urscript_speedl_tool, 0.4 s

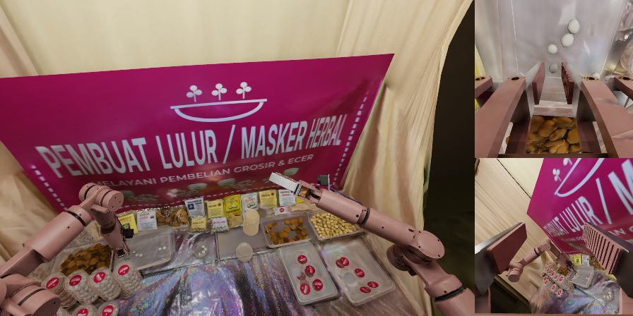R 91 379 392, -88 -13 46, 28 65 71, 68. L -411 806 426, 0 100 -1, 37 -1 -93, 21. Base. Camera 833, 0 63 77, 100 0 0

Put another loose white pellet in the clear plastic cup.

speedl(in_tool([0.000, 0.000, 0.000, 0.00, 0.00, 0.00]), a=5) # right
rq_move(40) # right
speedl(in_tool([0.000, -0.002, 0.001, 0.00, 0.00, 0.00]), a=5) # left
rq_move(200) # left
set_base([0.000, 0.000, 0.000])
